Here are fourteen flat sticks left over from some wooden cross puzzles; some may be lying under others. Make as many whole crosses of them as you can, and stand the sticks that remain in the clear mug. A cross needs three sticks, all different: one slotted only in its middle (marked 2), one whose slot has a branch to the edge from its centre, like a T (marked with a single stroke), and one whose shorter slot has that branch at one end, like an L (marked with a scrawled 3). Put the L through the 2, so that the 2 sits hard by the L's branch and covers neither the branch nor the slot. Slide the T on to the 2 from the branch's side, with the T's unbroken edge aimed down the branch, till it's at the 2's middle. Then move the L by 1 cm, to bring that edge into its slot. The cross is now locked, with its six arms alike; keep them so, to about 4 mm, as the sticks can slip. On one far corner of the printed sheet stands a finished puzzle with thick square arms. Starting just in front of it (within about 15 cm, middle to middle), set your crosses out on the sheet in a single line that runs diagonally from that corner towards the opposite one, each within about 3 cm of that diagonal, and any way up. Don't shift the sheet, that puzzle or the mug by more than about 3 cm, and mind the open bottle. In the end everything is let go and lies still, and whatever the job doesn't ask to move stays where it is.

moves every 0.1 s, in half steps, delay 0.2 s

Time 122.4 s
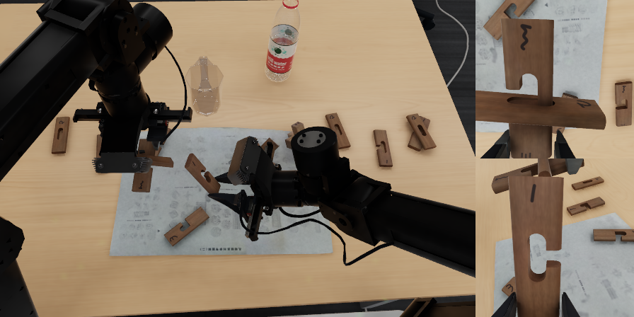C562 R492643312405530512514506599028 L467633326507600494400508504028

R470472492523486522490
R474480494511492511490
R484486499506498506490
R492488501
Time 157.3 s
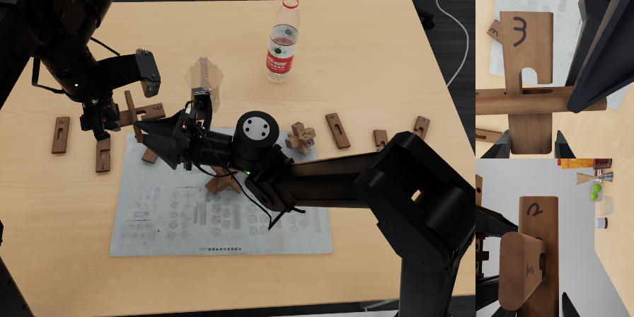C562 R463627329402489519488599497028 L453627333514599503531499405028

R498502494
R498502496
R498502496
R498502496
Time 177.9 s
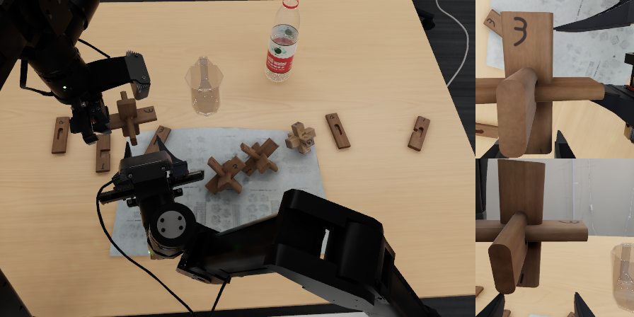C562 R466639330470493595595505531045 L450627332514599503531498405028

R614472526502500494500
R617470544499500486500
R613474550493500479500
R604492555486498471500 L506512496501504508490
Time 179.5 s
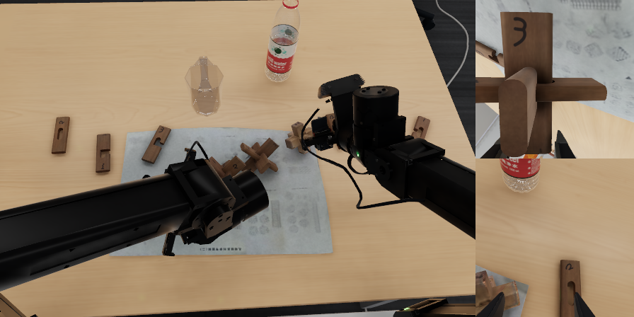C562 R555652354490567574596486525045 L472652313459572556476550417028

R531540486463504509500 L497518510510500505490
R509522489481500507500 L497506508508498505490
R498508494492498505500 L495500508508498505490
R494502496 L493496508508500505490
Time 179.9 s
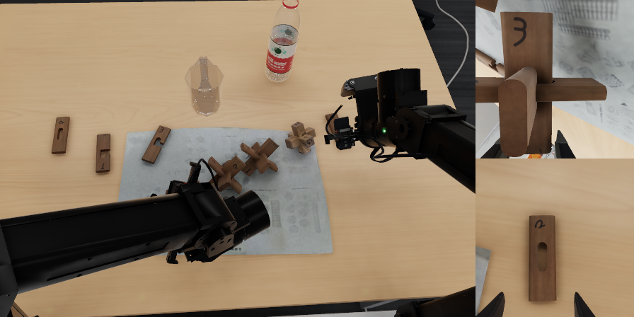C562 R565661353491584553598497522045 L473658313460569560474555420028

R494502498 L495494508508500505490
R496502496 L495492508506500506490
R496502496 L495492508506500506490
R496502498 L496496504504500504490
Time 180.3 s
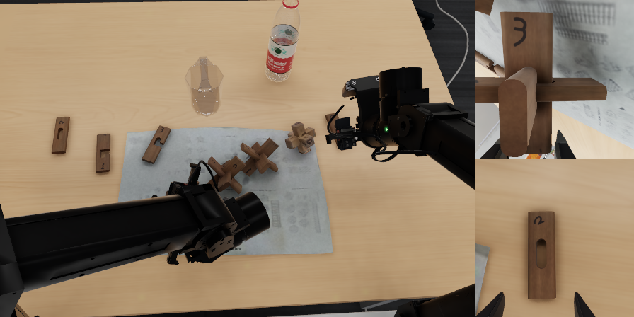C562 R565662353489585551598499522045 L473658313460568561475555421028

L496498502
hold
hold
hold
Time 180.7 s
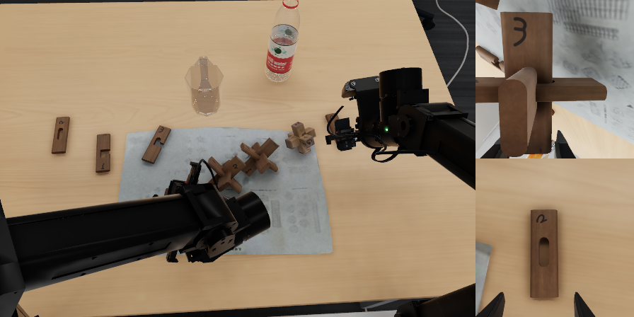C562 R565662352488585551598500522045 L473657314458567562474556422028

L500506500
L500512500
L500514500
L502514502
L502514502
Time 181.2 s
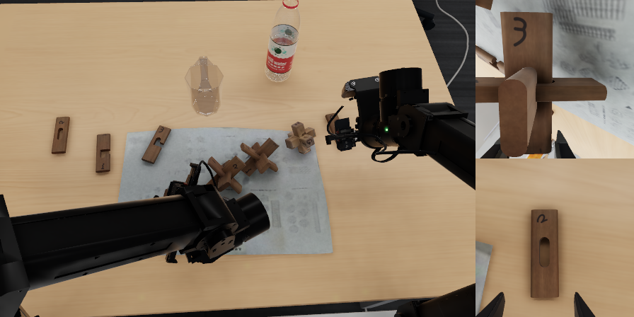C562 R565662352488585551597500522045 L472659314458566562473556422028

L502514502
L502518500
L500500500500500500490
L500500500
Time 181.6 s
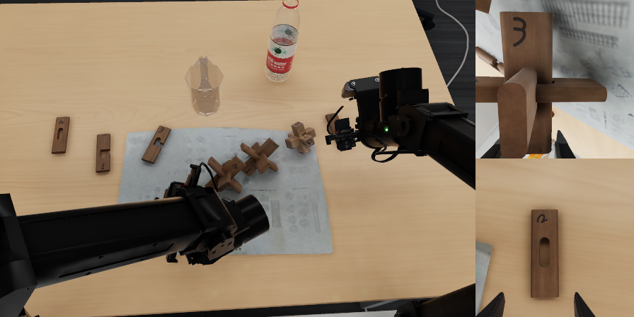C562 R565662352488585551597500522045 L472659314458565564473558423028

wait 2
L500502498500500500518
L500500498500500500518
L502496494500500500516
L503490490
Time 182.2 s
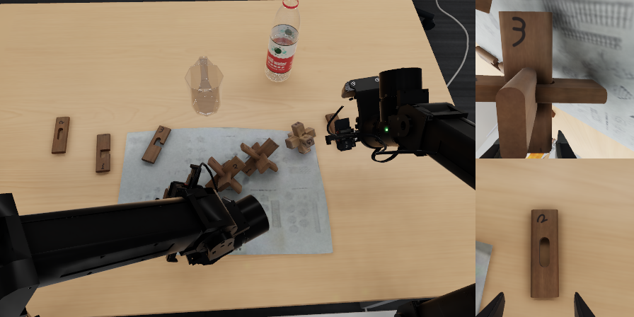C562 R565662352488585551597500522045 L472659314457564564473558423043

L508476478498498498500
L508464470
L496466472495484486500
L482476477490472477500
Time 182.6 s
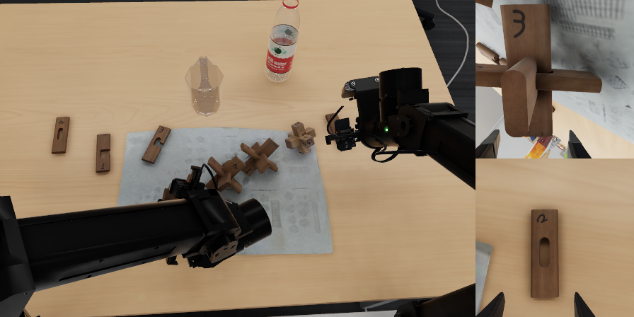C562 R565662352488585551597500522045 L473657312457564564473558423045

L466494494485450461500
L455508507482436449500
L452516521480422436500
L458516525483418431500
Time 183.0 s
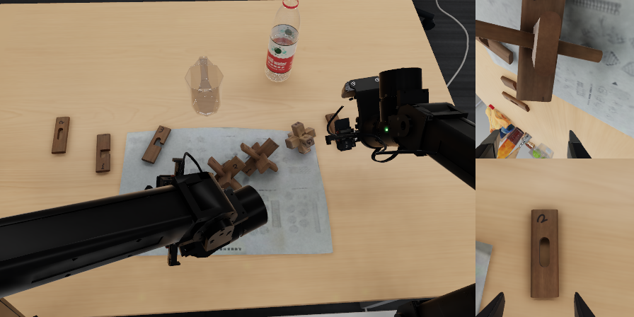C562 R565662352488585551597500522045 L469653310456575550500556417045

L471512538487420431500
L485508549491424431500
L501510572492432437500
L510514591492438443500
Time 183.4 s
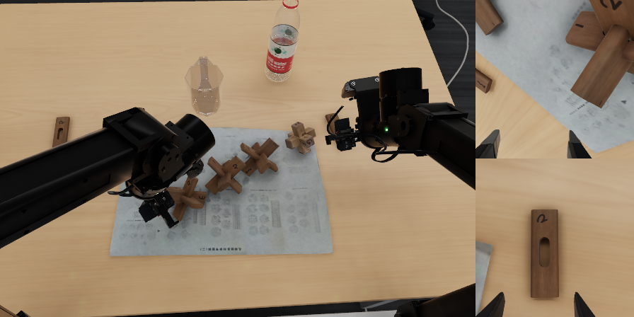C562 R565662352488585551597500522045 L459655317471593522561535429045

L515526597493452455500
L515530595495462464500
L513526571496474474500
L511518549497482480500
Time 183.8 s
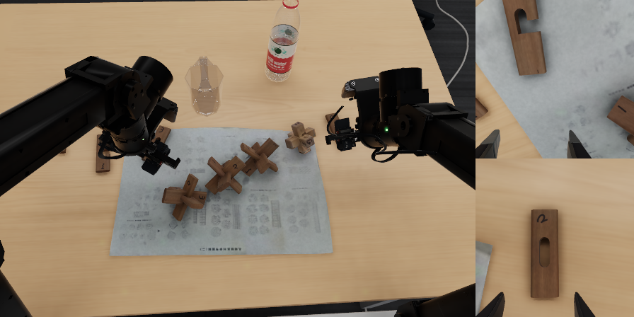C562 R565662352488585551597500522045 L458659333495599511590510457045

L510506523499492488500
L511502511501498492500
L510500505
L510500503
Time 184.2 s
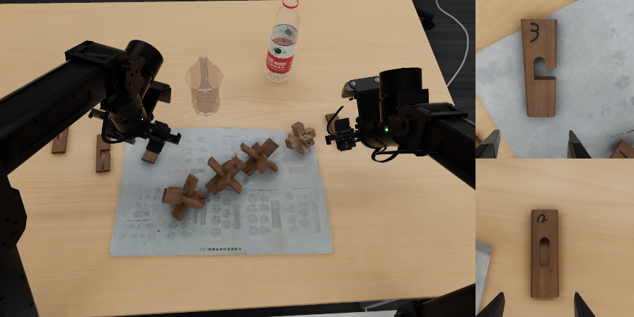C562 R565662352488585551597500522045 L458662341502600509594501467045

L510500503
L510500505
L506500502
L504500502
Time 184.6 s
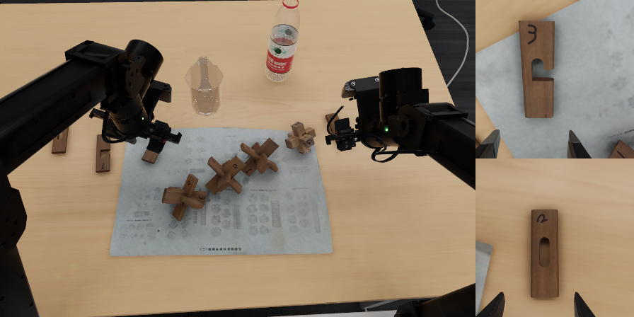C562 R565662352488585551597500522045 L459662342503600509594500467045

hold
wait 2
R500520504 L498518498
R500536506 L498532496
R500532504 L496528496
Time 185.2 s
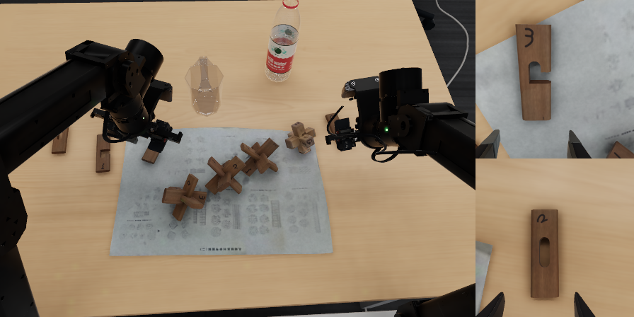C562 R564663353488585551597500522045 L460663342504599509594499467045

R500526506502498500500 L498524498
R499524508 L496524498
R500528506 L496524496
R502522504 L496520498
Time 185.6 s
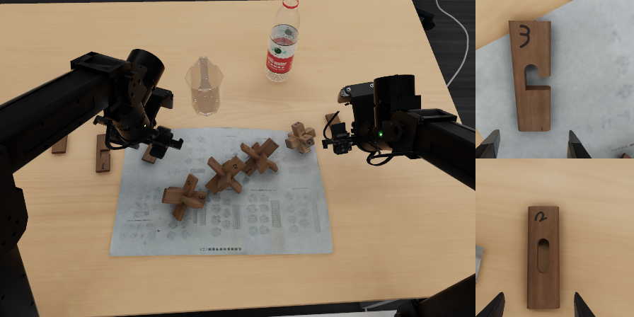C562 R564669353488586550597500523045 L459668341504599509594499467045

R502514504 L496514500
R500514502 L496514500
R500516500 L498516500
R500518498 L498518498
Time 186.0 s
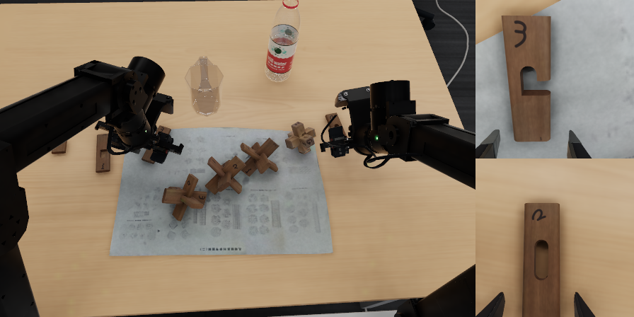C562 R564672354488585551597500523045 L459670341505599509594499467045

R502518500 L496518498
R500510500 L496512500
R500506500 L498506500
hold
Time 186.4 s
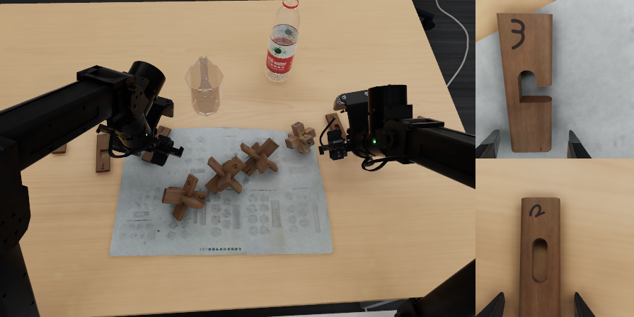C562 R564674354488585550597500523045 L459673341505599509594499467045

hold
hold
hold
hold
hold
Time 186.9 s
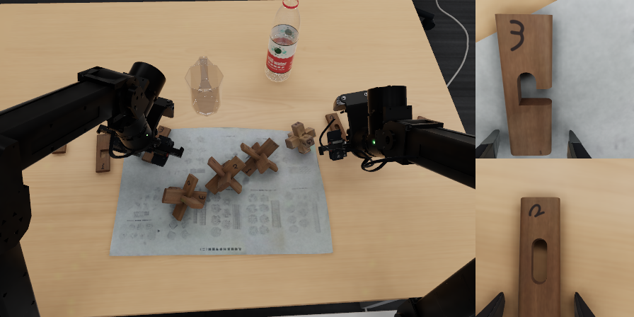C562 R564675354488585551597500523045 L459673341505599509594499467045

hold
R502500500500498500460 L498502498500500502460
R502500500500498500460 L498502498500500502460
R500500498500500500468 L500502498500500502468
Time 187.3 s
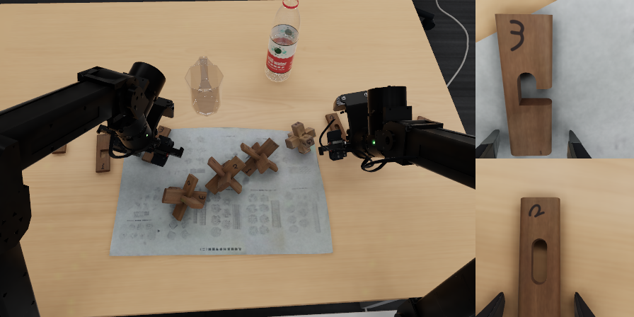C562 R564675354488585551597500523032 L459673341504599510594499467032

R500500498498500498472 L500502498500500500472
R500500498498500498472 L500502498500500500472
R500500498498500500472 L500502498500500500472
hold
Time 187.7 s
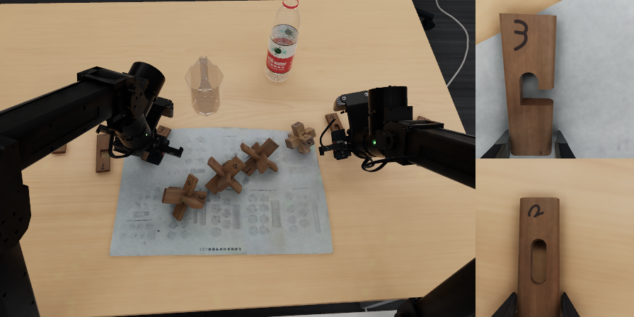C562 R564675354488585551597500524028 L459673341504599510594499467028

hold
R500492500 L500492498
R500482500 L500484498
R494460504504500504490 L500458498498506502490
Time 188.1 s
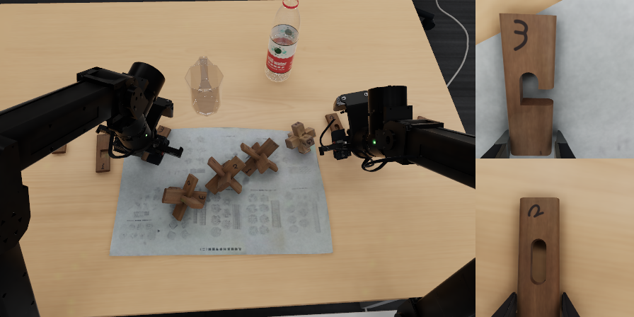C562 R564675354488585550597500524028 L459673341504599510594499467028

R485438511507500509490 L502434502500512500490
R460416523513502521490 L502402500500534500490
R440408526516502533490 L498384494498552500490
R414404526517502549490 L493370479498576498490
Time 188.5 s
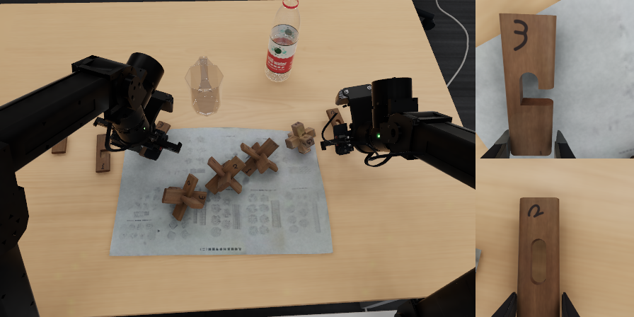C562 R563668354485585551597502524028 L459666341504600508592500462028

R400402529516502559490 L490364469498592498490
R384404524511498567490 L489378461498592498490
R376404517507494571490 L489392457500584498490
R369408505497488574490 L491424461500562498490
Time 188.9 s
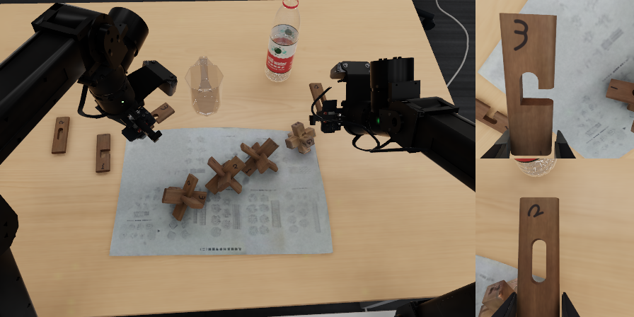C562 R547653358463573557593529524028 L458643340508599506566499425028

R366412495489482577490 L494446470500544496490
R367418479477476575490 L497472482500524498490
R370420467471470572490 L501484490500510498490
R377416449465462566490 L500490496
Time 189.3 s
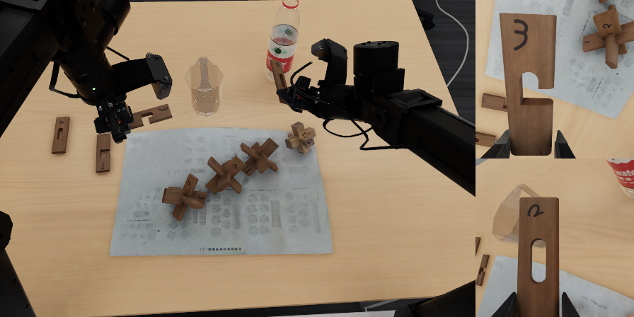C562 R520637357427549547565571526028 L456630334511599502534498406028

R384414438462458561490 L502490498
R397424431460458549490 L502492498
R405434429465458542490 L502492498
R422452442476468528490 L502494498
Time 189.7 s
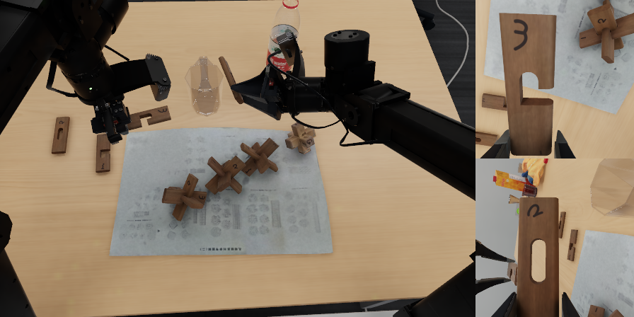C562 R501626348406529521532593518028 L456630334511599502533498406028

R435464455485478517490 L500494498
R456474477493490510490
R469482488500496506490
R486488499
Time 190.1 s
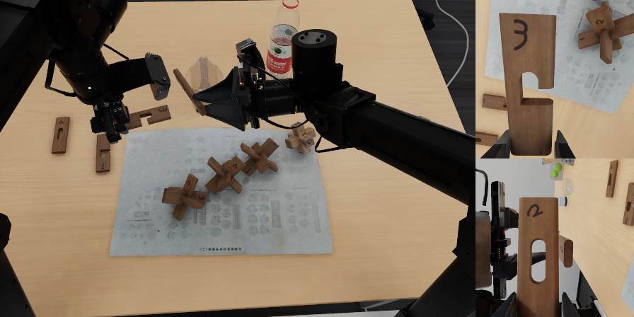C562 R485620337401516498515599505028 L456629333512599502533498406028

R494488504506502504490
R498488506506502504490
R498488504506500502490
R500492502
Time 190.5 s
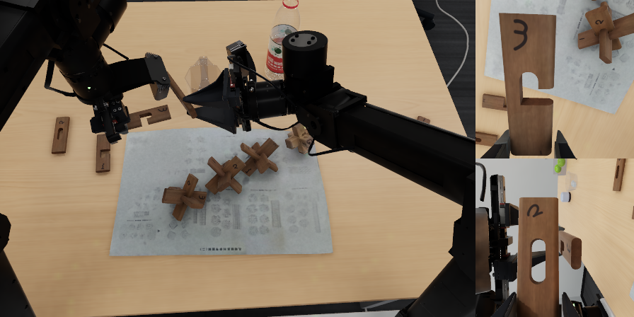C562 R484620336401515498515599504028 L456629333512599502533498406028

R500492502
R500492502
R500494502
R500494502
